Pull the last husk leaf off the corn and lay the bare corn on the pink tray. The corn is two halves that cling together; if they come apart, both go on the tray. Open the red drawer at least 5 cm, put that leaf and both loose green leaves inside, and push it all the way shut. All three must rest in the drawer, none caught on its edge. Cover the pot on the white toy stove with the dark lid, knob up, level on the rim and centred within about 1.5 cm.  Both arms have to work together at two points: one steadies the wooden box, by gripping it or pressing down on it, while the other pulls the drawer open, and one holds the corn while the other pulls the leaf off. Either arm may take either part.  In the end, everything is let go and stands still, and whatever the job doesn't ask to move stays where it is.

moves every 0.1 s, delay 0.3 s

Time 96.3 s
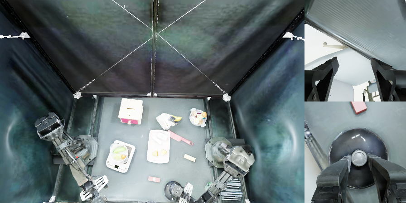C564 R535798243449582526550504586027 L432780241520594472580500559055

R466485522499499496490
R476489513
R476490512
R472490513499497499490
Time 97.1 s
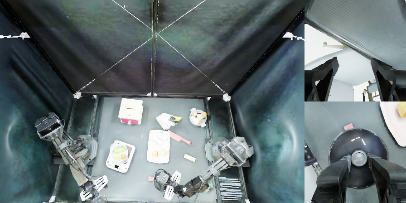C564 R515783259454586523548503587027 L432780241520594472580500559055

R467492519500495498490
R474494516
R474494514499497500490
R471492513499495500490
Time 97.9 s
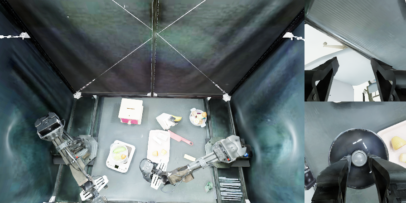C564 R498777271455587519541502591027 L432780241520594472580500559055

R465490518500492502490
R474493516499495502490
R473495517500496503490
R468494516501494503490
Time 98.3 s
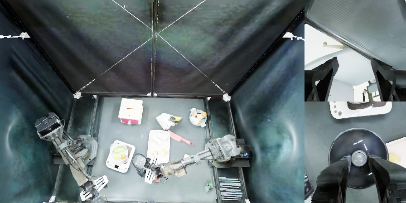C564 R489775277454587516535502594027 L432780241520594472580500559055

R462492519501492504490
R473495516500495503490
R472498517500495503490
R471499514501494503490
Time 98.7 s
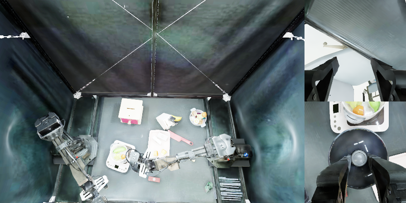C564 R479773284451586514528501596027 L432780241520594472580500559055

R470499514501494503490
R473498513501495503490
R481498510500497503490
R484497507500497503490
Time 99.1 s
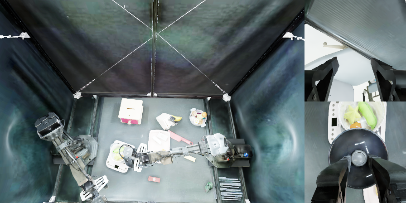C564 R471773290449585511523500597027 L432780241520594472580500559055

R485497505500497503490
R485497504501497503490
R487498505501498503490
R488498505500498503490
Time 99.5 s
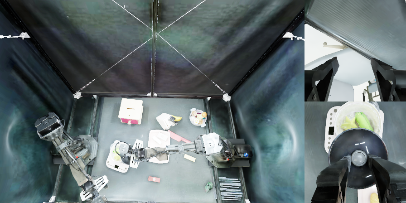C564 R466773294447584511519500598027 L432780241520594472580500559055

R488496505500498503490
R488497505500498502490
R489497503500498502490
R492498501
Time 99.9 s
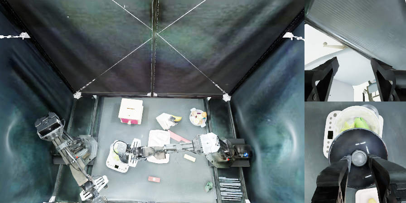C564 R463774296446584510518499598027 L432780241520594472580500559055

R495497501
R496498499
R496497499
R496498500
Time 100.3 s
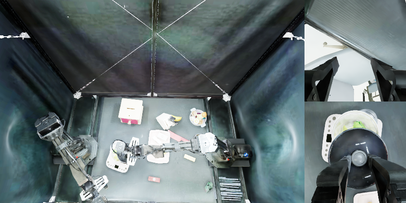C564 R462774297446583510517499599027 L432780241520594472580500559055

R497497499
R497497500
R497498500
hold
hold
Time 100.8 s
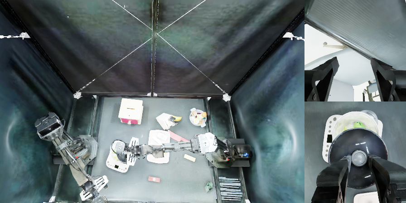C564 R461773296445583510516499599026 L432780241520594472580500559055

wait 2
R490501501
R480504504
R475505504500500501490
R476505504
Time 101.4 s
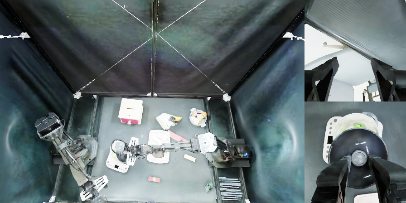C564 R459773296444582509516500599026 L432780241520594472580500559055

R481504503
R487504502
R491507500
R493507500
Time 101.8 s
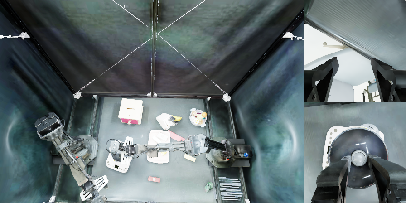C564 R451775298443582509516499599026 L432780241520594472580500559055

R496504501
R498503500
R499505500
R499507500
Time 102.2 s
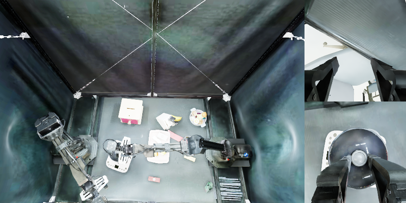C564 R448778298444582509516500599026 L432780241520594472580500559055

R499508500500500499490
R500507499
R501502499
hold
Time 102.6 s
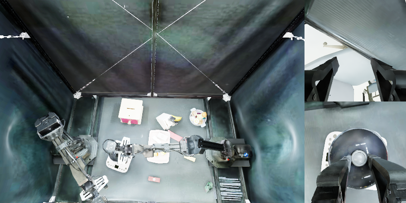C564 R447780298444582509516500599026 L432780241520594472580500559055

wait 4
R501498500
hold
R501498499
R501498500
hold
hold
R500499500500500500524
R500498500500500500524
R501500499500500500520
hold
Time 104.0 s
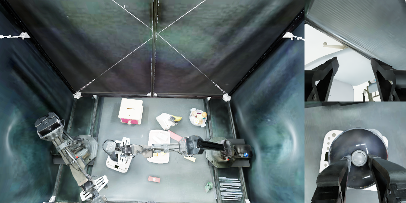C564 R447781298444583509516499599029 L432780241520594472580500559055

hold
R499496500
R499496501
R504483499
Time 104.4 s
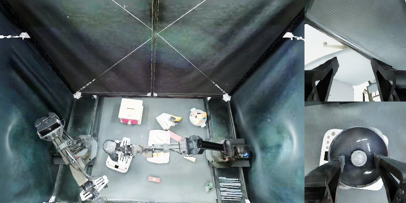C564 R448782298445583509516499599049 L432780241520594472580500559055

R509470499
R513460499
R514461498
R510478498
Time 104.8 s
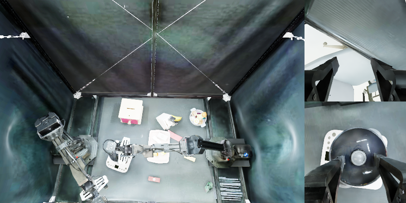C564 R448778298444582509516499599049 L432780241520594472580500559055

R505490497
R501499497
R501501496
R500501496
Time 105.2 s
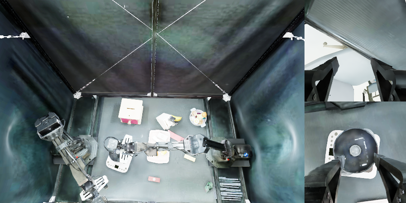C564 R452767299444582510517500599049 L432780241520594472580500559055

R500502496
R500501496
R499501497
hold
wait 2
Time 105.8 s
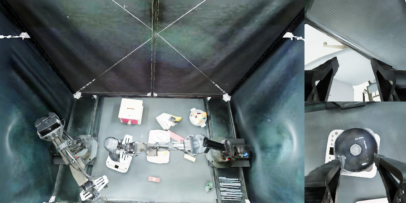C564 R452767298444582510516499599049 L432780241520594472580500559055

R499502500
R500503500
R500503500
R500503500
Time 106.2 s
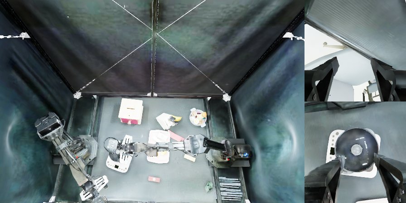C564 R452766298444582510516500599049 L432780241520594472580500559055

R500503500
R500503500
hold
R500503500
R500503500
R500501500
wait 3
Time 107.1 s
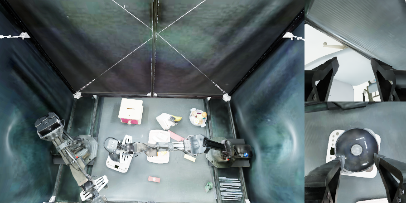C564 R452767298444582510516499599049 L432780241520594472580500559055

hold
hold
hold
hold
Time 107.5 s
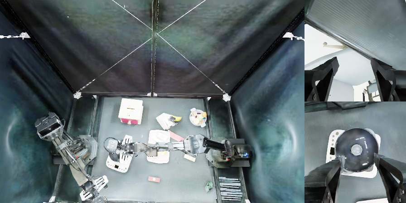C564 R452767298444582510516499599049 L432780241520594472580500559055

hold
hold
hold
hold
